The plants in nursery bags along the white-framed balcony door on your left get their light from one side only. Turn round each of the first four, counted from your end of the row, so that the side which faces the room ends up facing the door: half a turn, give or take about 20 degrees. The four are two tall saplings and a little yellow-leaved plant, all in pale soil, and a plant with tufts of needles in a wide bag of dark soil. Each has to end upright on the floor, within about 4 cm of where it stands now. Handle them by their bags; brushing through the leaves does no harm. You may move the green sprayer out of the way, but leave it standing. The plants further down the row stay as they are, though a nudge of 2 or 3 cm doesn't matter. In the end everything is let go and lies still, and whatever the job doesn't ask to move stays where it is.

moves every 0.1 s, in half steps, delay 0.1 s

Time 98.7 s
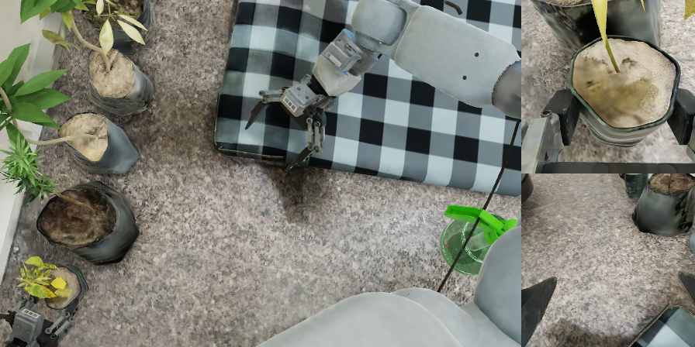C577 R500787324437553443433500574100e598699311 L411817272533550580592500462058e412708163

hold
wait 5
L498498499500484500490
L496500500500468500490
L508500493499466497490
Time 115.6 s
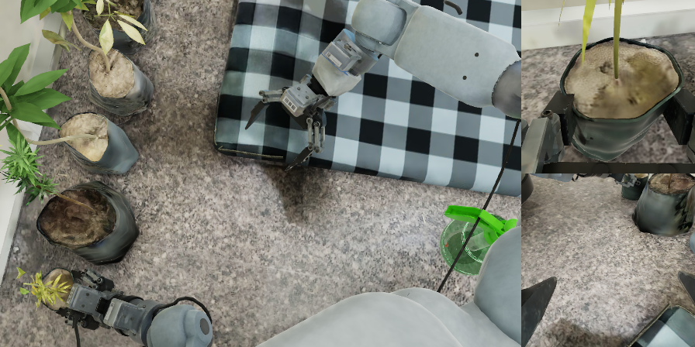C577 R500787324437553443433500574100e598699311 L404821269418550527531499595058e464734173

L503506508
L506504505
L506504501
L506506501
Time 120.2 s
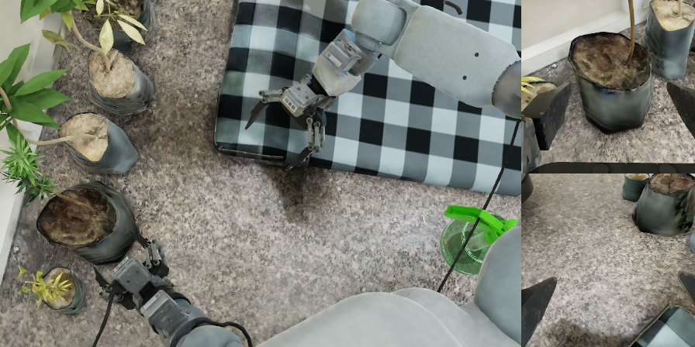C577 R500787324437553443433500574101e598699311 L437788285441554561572500570079e449725158

L550474503496538498500
L548480493496538498500
L545490482496534498500e451458469
L537494480496528498500e461462471
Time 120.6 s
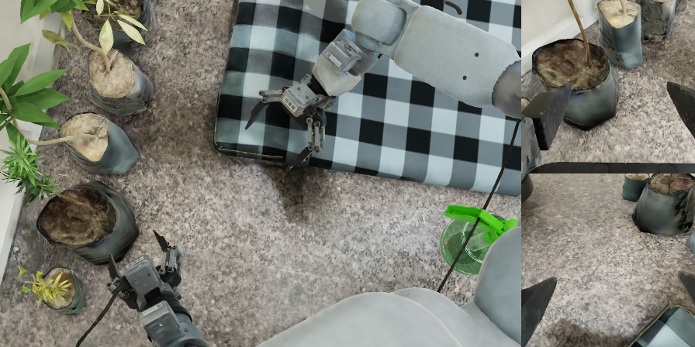C577 R500787324437553443433500574101e598699311 L447783286461556573588500547079e437718153

L526498479496522498500
L513498488498512499500
L512500490499510502500
L516500490498512499500
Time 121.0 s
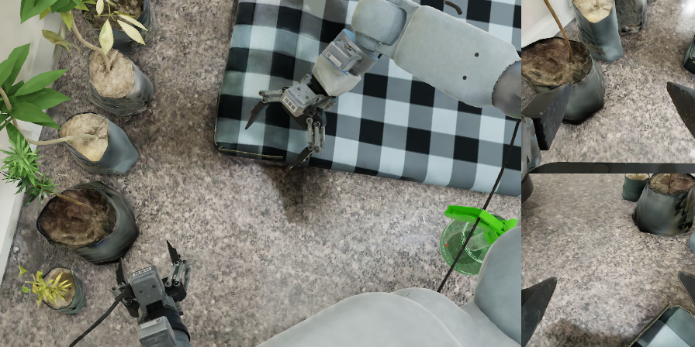C577 R500787324437553443433500574101e598699311 L451782283471557577594500535079e431712149

L517502488498514499500
L516500490497512501500
L515502487497512501500
L516500490498512499500
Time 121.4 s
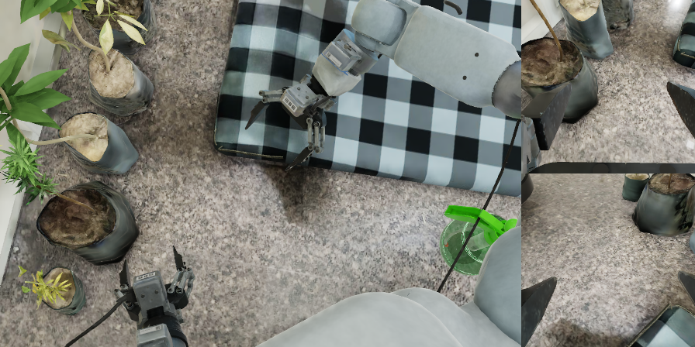C577 R500787324437553443433500574101e598699311 L455781282479558579597499526079e426709149

L511502492498508499500
L507502495
L504504496
L504504496
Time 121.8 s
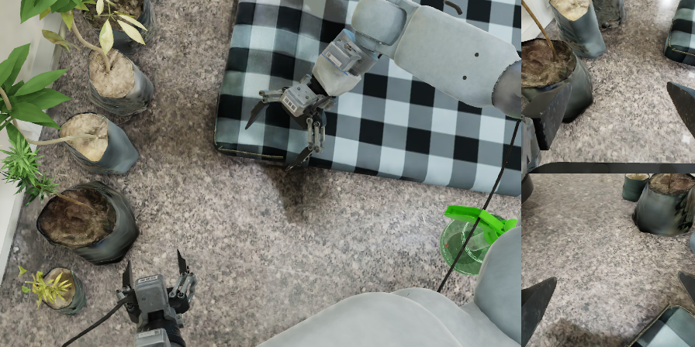C577 R500787324437553443433500574101e598699311 L455781281482558579597499523079e424707148

L504502497
L504502497
L504504497
L502504496
L502504496
L502504496
L502504496
L502504496
L504504497
L503504499
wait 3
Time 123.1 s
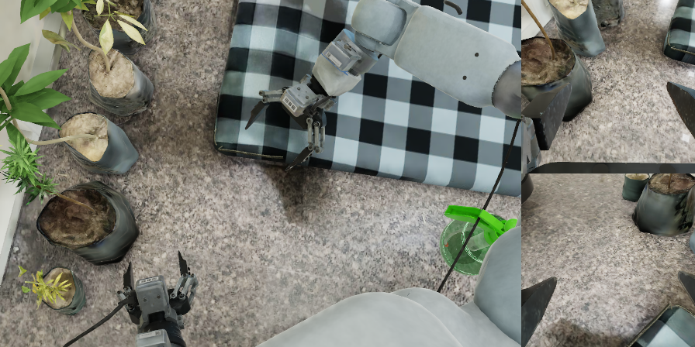C577 R500787324437553443433500574101e598699311 L456781280482559579597499522079e424707148

hold
hold
hold
hold
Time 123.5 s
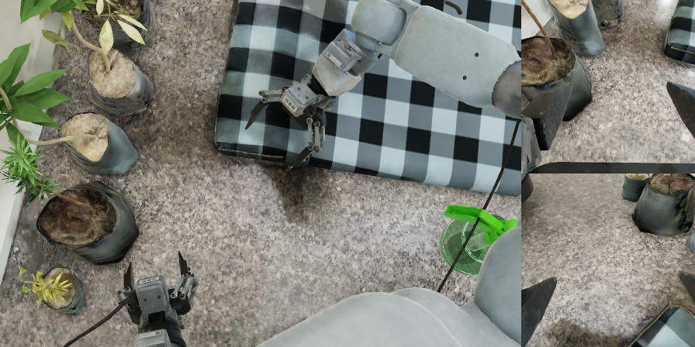C577 R500787324437553443433500574101e598699311 L456782280482559579597499522079e424707148

hold
hold
hold
hold
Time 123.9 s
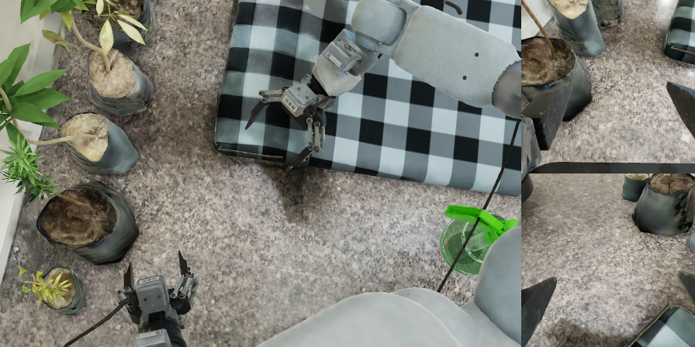C577 R500787324437553443433500574101e598699311 L456781281482559579597499522079e424707148

hold
hold
hold
hold
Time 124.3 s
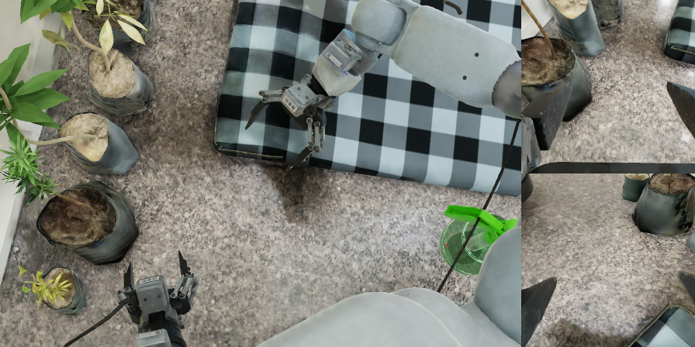C577 R500787324437553443433500574101e598699311 L456781281482559579597499522079e424707148

done
